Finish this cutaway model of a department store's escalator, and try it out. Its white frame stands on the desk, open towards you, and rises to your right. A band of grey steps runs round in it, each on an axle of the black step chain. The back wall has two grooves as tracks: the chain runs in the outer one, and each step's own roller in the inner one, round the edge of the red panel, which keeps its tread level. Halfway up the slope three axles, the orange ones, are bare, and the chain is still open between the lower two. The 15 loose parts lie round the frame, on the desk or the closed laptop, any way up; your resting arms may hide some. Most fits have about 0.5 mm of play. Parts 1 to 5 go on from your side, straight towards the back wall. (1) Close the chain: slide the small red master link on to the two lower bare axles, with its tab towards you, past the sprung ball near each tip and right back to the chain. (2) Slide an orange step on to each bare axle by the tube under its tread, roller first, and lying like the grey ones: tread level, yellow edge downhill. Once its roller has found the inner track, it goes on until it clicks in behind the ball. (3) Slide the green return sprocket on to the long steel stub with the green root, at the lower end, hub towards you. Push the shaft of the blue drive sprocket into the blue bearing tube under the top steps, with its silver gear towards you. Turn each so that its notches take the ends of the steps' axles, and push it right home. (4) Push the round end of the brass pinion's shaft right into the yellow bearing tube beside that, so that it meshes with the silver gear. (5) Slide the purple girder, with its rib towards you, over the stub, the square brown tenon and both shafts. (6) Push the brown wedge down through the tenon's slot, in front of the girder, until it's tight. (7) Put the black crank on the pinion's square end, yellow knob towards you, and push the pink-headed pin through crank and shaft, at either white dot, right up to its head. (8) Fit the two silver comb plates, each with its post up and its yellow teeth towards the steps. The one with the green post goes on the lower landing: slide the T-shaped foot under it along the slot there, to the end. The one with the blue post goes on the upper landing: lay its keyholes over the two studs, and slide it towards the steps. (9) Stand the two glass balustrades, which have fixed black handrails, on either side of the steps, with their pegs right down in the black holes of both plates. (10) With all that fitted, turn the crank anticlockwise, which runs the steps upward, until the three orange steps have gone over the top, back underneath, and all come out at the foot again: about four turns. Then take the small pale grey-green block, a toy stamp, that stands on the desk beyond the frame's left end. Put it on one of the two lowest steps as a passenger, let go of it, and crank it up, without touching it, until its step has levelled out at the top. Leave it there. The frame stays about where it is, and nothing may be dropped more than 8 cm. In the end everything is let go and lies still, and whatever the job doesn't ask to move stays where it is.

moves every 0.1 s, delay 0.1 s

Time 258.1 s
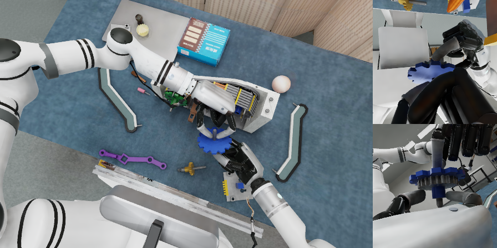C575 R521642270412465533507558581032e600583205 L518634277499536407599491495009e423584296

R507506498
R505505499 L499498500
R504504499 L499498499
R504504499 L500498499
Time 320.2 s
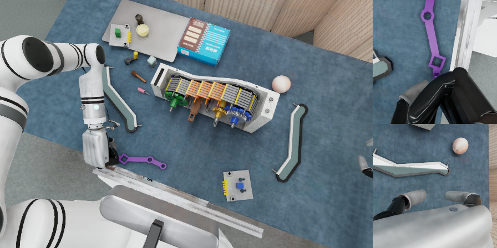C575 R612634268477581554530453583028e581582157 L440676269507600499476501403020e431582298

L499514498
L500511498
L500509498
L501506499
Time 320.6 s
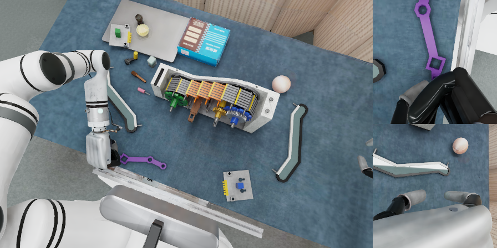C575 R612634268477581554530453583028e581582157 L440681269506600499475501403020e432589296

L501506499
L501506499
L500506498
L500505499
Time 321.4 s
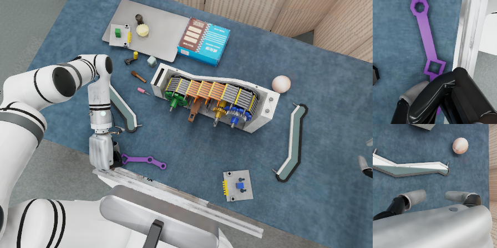C575 R612634268477581554530453583028e581582157 L440685269506600499475500403012e434595293

L500500501500500500491
L500500500499500500495
L500500500500500500495
L500500498500500500495e499498501
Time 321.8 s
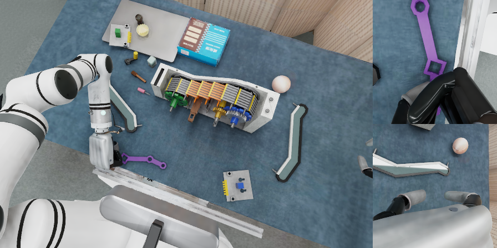C575 R612634268477581554530453583028e581582157 L440685268506600498475500403008e434595292

L501500502
hold
hold
hold
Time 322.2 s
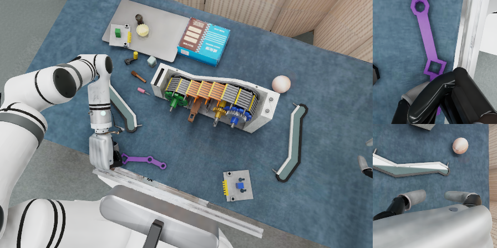C575 R612634268477581554530453583028e581582157 L440685269506600499475500403008e433594293

hold
L500490499
L500480500
L508474507503500498496
L516473510506499496496
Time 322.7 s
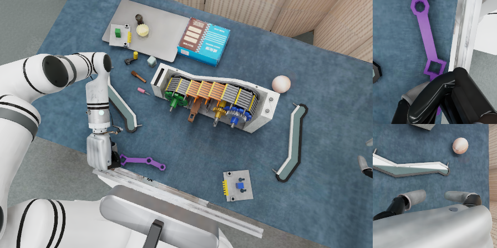C575 R612634268477581554530453583028e581582157 L441679268506600499474501403008e432584297

L522482512512498493496
L523492513516498491496
L523496513518498490496
L522497512518498490496
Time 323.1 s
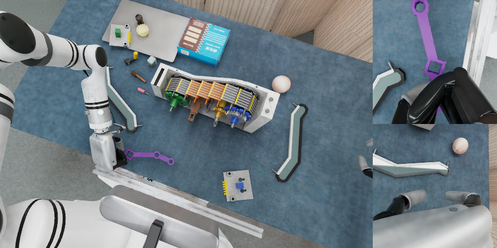C575 R612634268477581554530453583029e581582157 L450674272517597519478522405008e428568300

L513498509511499494496
L511498508509499495496
L512498507511499494496
L513497507510499494496
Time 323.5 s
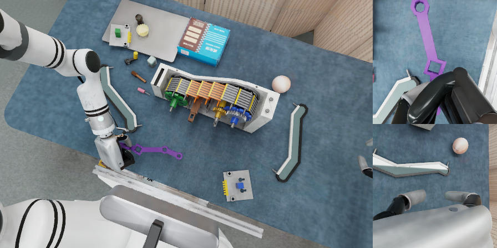C575 R612634268477581554530453583029e581582157 L456673275524591534482539410008e425559300

L507499506506499496496
L506499504505499497496
L505499503506499497496
L507498504506500496496
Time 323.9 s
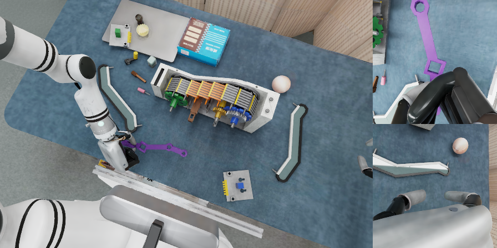C575 R612634268477581554530453583029e581582157 L459673277528586543485548413008e422555299

L506498505506500496496
L506499504506499497496
L506499504506499497496
L504499503503500498496
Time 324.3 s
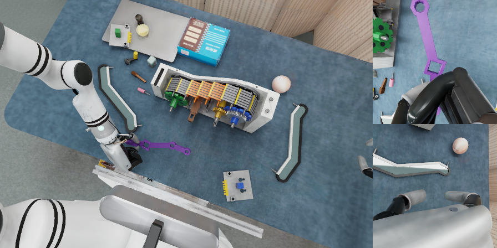C575 R612634268477581554530453583029e581582157 L461673278531581550488556418008e421554298

L501499502
hold
hold
hold
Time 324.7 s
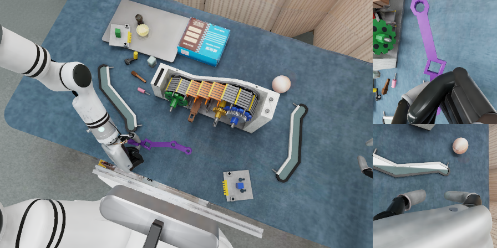C575 R612634268477581554530453583029e581582157 L462672279532580550488556418008e420553298

L504499502504499498496
L508499504508499496496
L510498504509499495496
L510498505509499494496
L510499505509499494496
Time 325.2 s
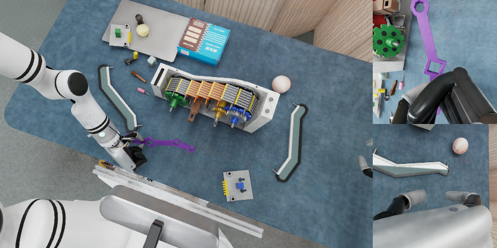C575 R612634268477581554530453583029e581582157 L465672280536571560493566425008e419553298

L509499505509499495496
L510498504509499495496
L510499503508499495496
L509500503508499495496
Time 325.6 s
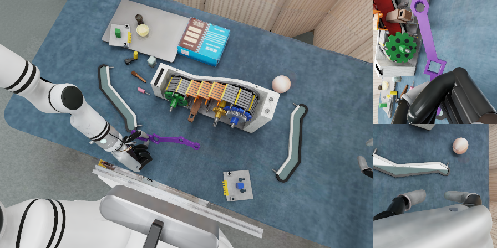C575 R612634268477581554530453583029e581582157 L470671283540560569499576435008e416554297

L509499503508499495496
L509499502508499495496
L509500502509499495496
L510500502509499495496
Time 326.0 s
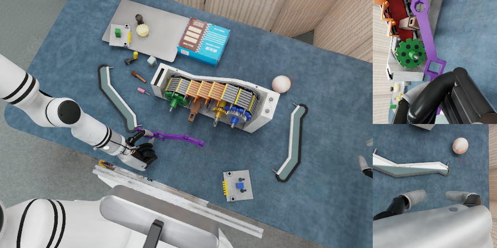C575 R612634268477581554530453583029e581582157 L474671285543547577505584446008e415558297

L510499502508499495496
L510499502508499495496
L509500502508499495496
L510500502508499495496
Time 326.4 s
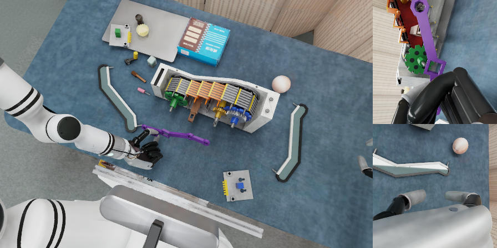C575 R612634268477581554530453583029e581582157 L478670287545534583512589457008e414565297

L510499502508499495496
L510499501508499494496
L510500501508499494496e492526494
L514500504512499493496
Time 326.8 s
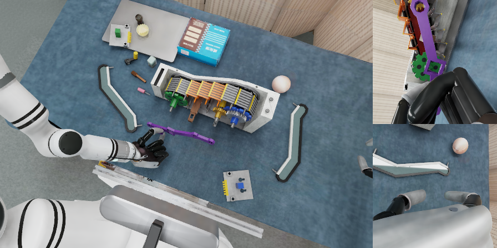C575 R612634268477581554530453583029e581582157 L482670288546520586519593469008e413575296

L519498507514498492496
L513499504509498494496
L511499503506499496496
L511499504506499496496
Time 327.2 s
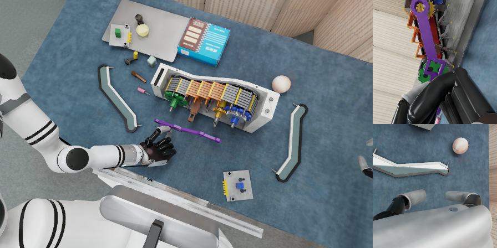C575 R612634268477581554530453583029e581582157 L488669291546502589527595484008e413586292

L512499503506499496496
L510499503505499497496
L506499502
L506499501
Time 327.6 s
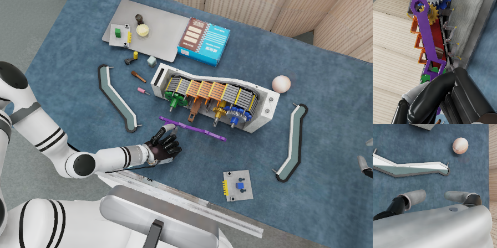C575 R612634268477581554530453583029e581582157 L491668293545494589531595491008e414590291

L507500500
L508500501
L508500501
L506500500
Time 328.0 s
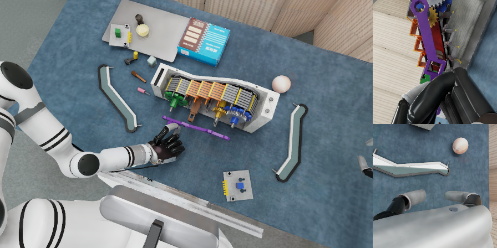C575 R612634268477581554530453583029e581582157 L494668294544494589531595491008e416591291

L503500499e499503498
hold
hold
hold
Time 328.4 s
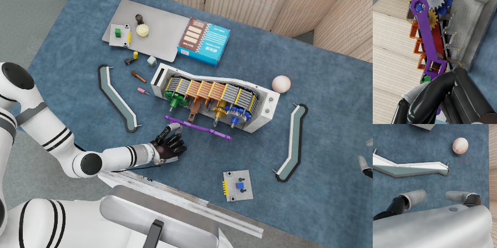C575 R612634268477581554530453583029e581582157 L495668294545494589531595491008e416591291

hold
L500501501
L501500502498500502496
L501500504497500503496
L501499504497500502496
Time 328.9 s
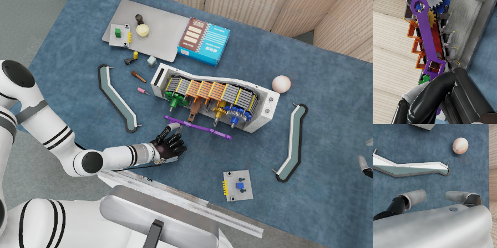C575 R612634268477581554530453583029e581582157 L495668294545497589529595489008e417590292

L501500504
L502499504
L502499504
L501500505
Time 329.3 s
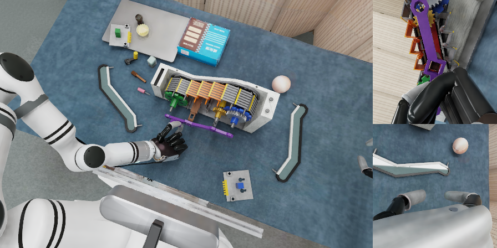C575 R612634268477581554530453583029e581582157 L496668295545499589528595487008e418588294

L501500504
L500499504
L501499504
L501500504
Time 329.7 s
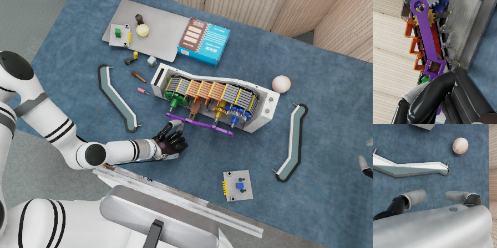C575 R612634268477581554530453583029e581582157 L496668296545499589528595487008e418587294

L500500503
hold
hold
hold
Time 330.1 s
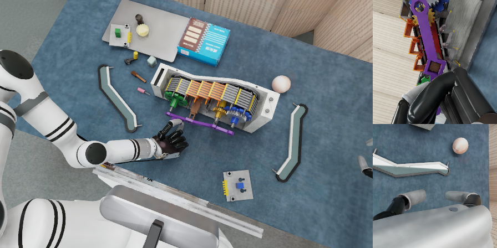C575 R612634268477581554530453583029e581582157 L496668297545499589528595487008e419587294

hold
L501500502
L502500503
L502500505
L503500506
L502500505
L502500504
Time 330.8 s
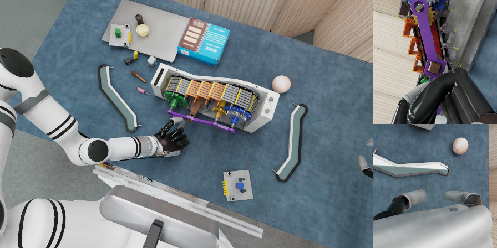C575 R612634268477581554530453583029e581582157 L497668299545499589528595487008e419586295

L501500503
L501500503
L501500502
L501500503
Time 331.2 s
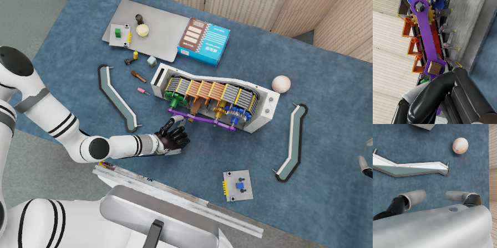C575 R612634268477581554530453583029e581582157 L497668300545499589528595487008e420585295

L501500503
L501500503
L502500504
L502500505
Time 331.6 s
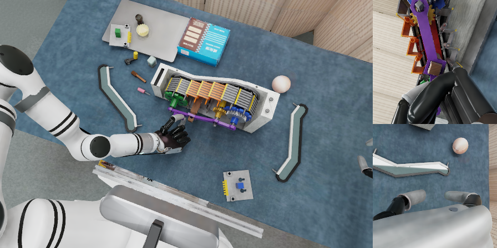C575 R612634268477581554530453583029e581582157 L498669301545499589528595487008e420585295

L502500504
L501500503
L501500503
L501500503
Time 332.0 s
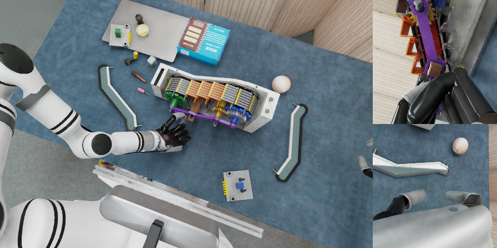C575 R612634268477581554530453583029e581582157 L498669302545499589528595487008e420584296

L501500502
L500500500
hold
L499499500
hold
L500500500500500500518
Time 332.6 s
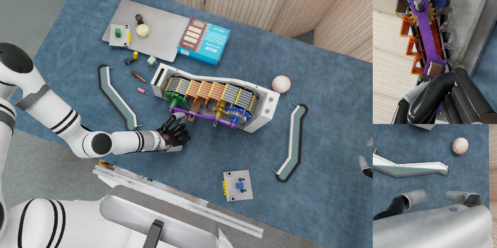C575 R612634268477581554530453583029e581582157 L498668302545499590528595487008e420584296

L500500500500500500518
L500500500500500500509
L500500500500500500505
hold
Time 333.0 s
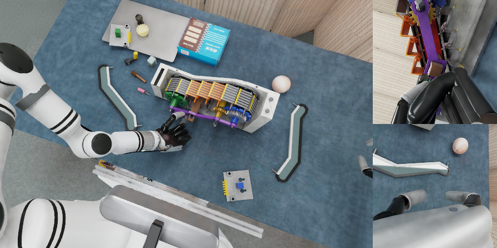C575 R612634268477581554530453583029e581582157 L498668302544499590528595487015e420584296

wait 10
L496500491
L492500482
L483501479497497498510
L476501483495494496510
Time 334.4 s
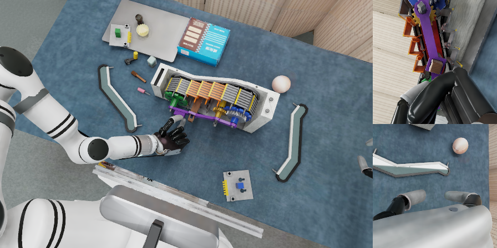C575 R612634268477581554530453583029e581582157 L495668297543499590529595487019e415586293

L471502498492491493506
L469502512490488491500
L468502521491487491500
L470501520491488491500
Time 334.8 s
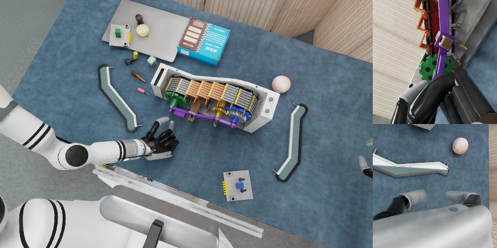C575 R612634268477581554530453583029e581582157 L483669299528508596544588480022e400588283

L471501520491488491500
L472501520491488492500
L475501519492488492500
L477501518492488492500e471532413
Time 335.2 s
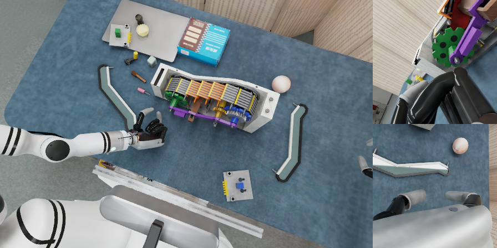C575 R612634268477581554530453583029e581582157 L471669307511519598560577478022e386590264

L480501517492489491500e488545400
L476502517487484488500
L479501518487483488500
L485501515489487490500
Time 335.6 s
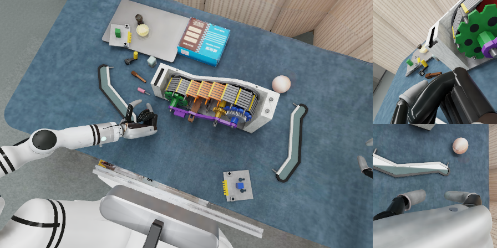C575 R612634268477581554530453583029e581582157 L463670314497531595573566481022e382600240

L485501515489487490500
L486501515489486490500
L488501514489487490500
L489501514490487490500
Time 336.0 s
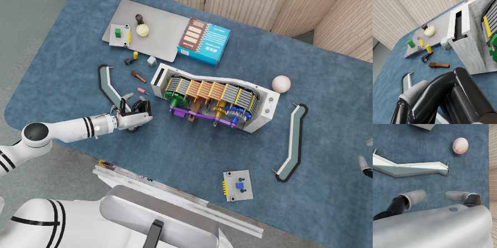C575 R612634268477581554530453583029e581582157 L456671320485546588585552487022e384602237

L490501514490487490500
L490501514490487490500
L491501515490487490500
L492501514490487490500
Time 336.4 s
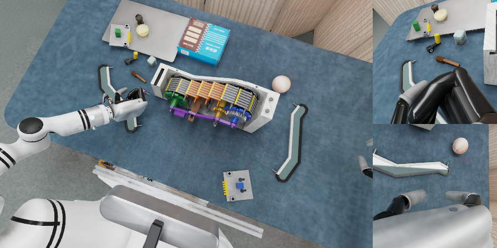C575 R612634268477581554530453583029e581582157 L451671325477560577593538498022e385604238

L492501514490487490500
L491501514490487490500
L492501514490487490500
L493501514490487490500
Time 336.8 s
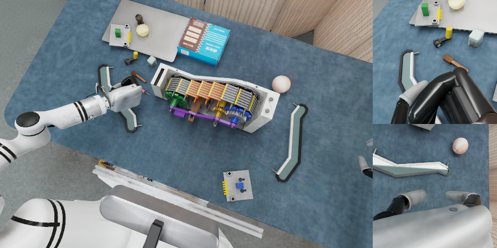C575 R612634268477581554530453583029e581582157 L447672330474574562596524511022e386604240

L494501514490487491500
L494501513490487491500
L494501513490487491500
L494501513490487491500
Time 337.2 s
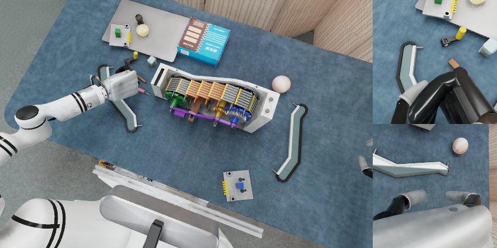C575 R612634268477581554530453583029e581582157 L444672335476586545595513527022e386604243

L496501513491487491500
L496501513490487491500
L497501512490487491500
L498501511490487491500
